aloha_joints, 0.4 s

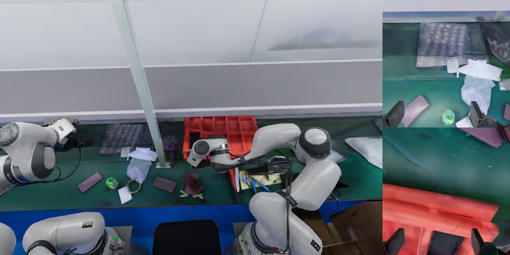R joints -49 72 80 -139 -114 109 -93, 476 -114 80, 45 1 -89, -15 99 -6, 89. L joints 7 -63 4 -163 -3 128 12, 352 434 396, 47 -2 -88, -3 -100 1, 89. Camera -126 -64 1104, 62 -1 -78, -3 -100 -1
[0.123, -1.095, 0.061, -2.852, -0.050, 2.236, 0.201, 0.99, -0.853, 1.263, 1.397, -2.418, -1.987, 1.905, -1.628, 1.00]

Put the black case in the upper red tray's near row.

[0.123, -1.095, 0.061, -2.852, -0.050, 2.236, 0.201, 1.00, -0.958, 1.228, 1.529, -2.656, -1.743, 1.963, -1.988, 1.00]
